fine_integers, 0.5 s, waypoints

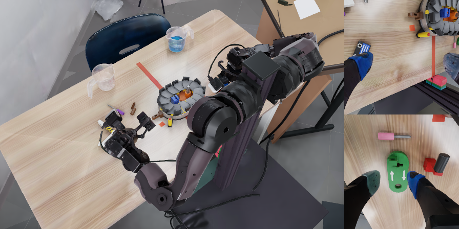R 215 -165 76, 1 2 -100, 100 -7 1, 35. L 239 242 156, 41 -51 -75, -8 -84 53, 92. Camera -261 462 1105, 43 -31 -85, -59 -81 0
21509,-16501,7607,-22931,-21386,-253,3539,23862,24189,15623,25091,621,5690,9245

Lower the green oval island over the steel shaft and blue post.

21124,-17169,7291,-22924,-21397,-40,3550,23884,24182,15640,25091,623,5703,9280
